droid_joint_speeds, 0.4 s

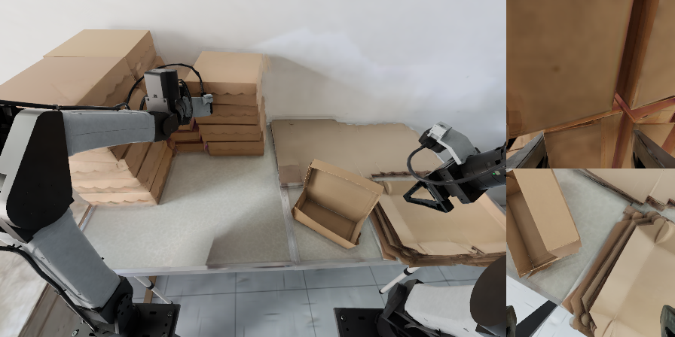R joints -39 71 70 -80 -28 -70, 216 -346 211, 40 28 -87, 56 -83 -1, 94. L joints -11 99 68 14 -22 86, 524 238 243, 94 21 -27, -28 0 -96, 53. Camera -82 -12 572, 69 4 -72, 3 -100 -3

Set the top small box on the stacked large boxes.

[0.00, 0.00, 0.00, 0.00, 0.00, 0.00, 0.04, 0.00, 0.00, 0.00, 0.01, 0.00, 0.00, 0.46]
